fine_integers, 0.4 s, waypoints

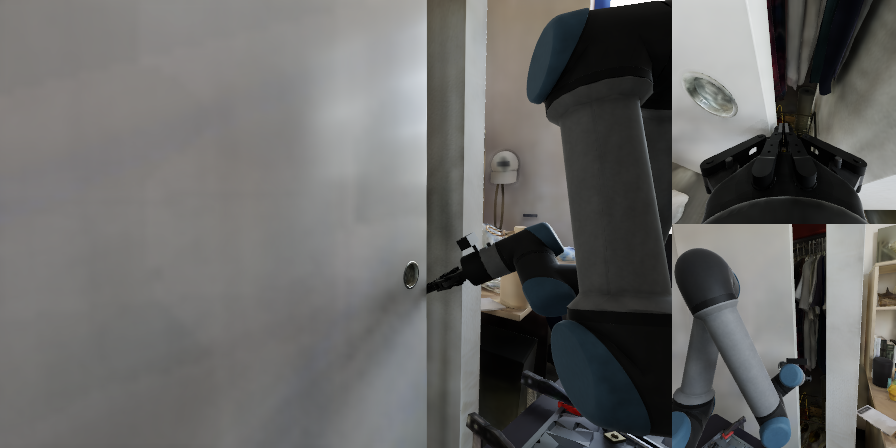R 532 -97 131, 82 29 -50, 33 -94 0, 1. Camera 23 579 395, 79 -60 -11, -60 -80 -3
53218,-9736,13133,-25444,-4329,-14689,129

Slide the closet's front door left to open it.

51798,812,13126,-25392,-4435,-14663,10
